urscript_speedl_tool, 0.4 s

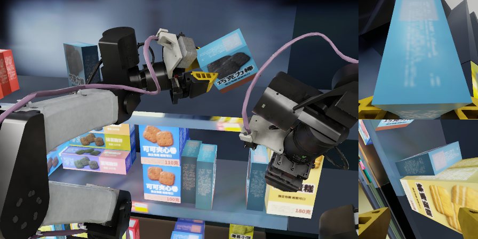R 203 298 508, -3 72 70, 43 -62 66, 66. L 62 132 593, 97 -12 21, 23 66 -72, 34. Camera 487, 0 38 93, 100 0 0

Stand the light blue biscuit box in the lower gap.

speedl(in_tool([-0.010, 0.049, -0.075, 0.18, -0.07, -0.65]), a=5) # right
rq_move(49) # right
speedl(in_tool([-0.004, 0.048, 0.037, -0.19, 0.20, 0.05]), a=5) # left
rq_move(194) # left
